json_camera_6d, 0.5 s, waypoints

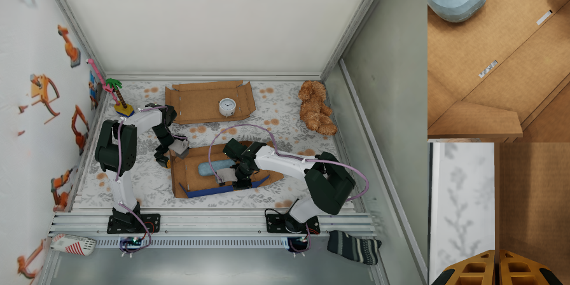R 86 173 936, -23 61 76, -16 -80 58, 2. L -159 66 1002, 30 75 59, -56 64 -53, 93. Camera 946, 0 -50 -87
{"right": {"position": [0.086, 0.173, 0.936], "rotation": [-0.961, -0.011, -0.276, -0.159, -0.796, 0.584], "gripper": 0.002}, "left": {"position": [-0.159, 0.066, 1.002], "rotation": [0.774, 0.164, -0.612, -0.556, 0.640, -0.531], "gripper": 0.093}}

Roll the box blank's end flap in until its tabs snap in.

{"right": {"position": [0.076, 0.158, 0.939], "rotation": [-0.950, -0.025, -0.312, -0.144, -0.849, 0.508], "gripper": 0.000}, "left": {"position": [-0.132, 0.070, 0.988], "rotation": [0.821, 0.039, -0.570, -0.431, 0.698, -0.572], "gripper": 0.092}}
